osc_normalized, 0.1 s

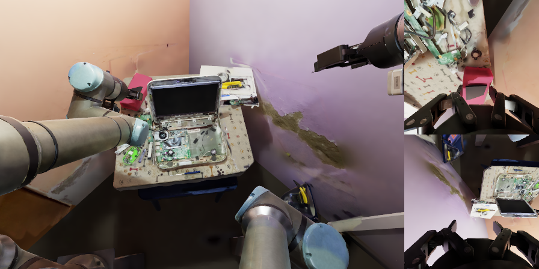R 372 -364 426, 49 -1 -87, -2 100 -2, 88. L 618 170 58, 46 -16 -87, 33 94 0, 66. Camera 67 7 764, 44 -12 -89, -15 -99 7

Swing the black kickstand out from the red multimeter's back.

[0.000, 0.000, 0.000, 0.000, 0.000, 0.000, -1.00, 0.001, 0.000, -0.005, 0.000, 0.000, 0.000, -0.52]
